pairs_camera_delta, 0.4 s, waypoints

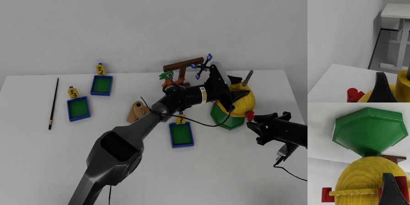R 325 65 751, -50 -16 85, -77 53 -35, 29. L 277 -50 730, 96 -17 21, 26 83 -50, 44. Camera 782, 0 -52 -86

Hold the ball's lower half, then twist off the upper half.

R: position x=+0 y=-6 z=+3 rotation rx=+1.1 ry=+1.1 rz=+0.0 grip=+1 | L: position x=+4 y=+0 z=+0 rotation rx=-0.2 ry=+0.0 rz=+0.1 grip=+1
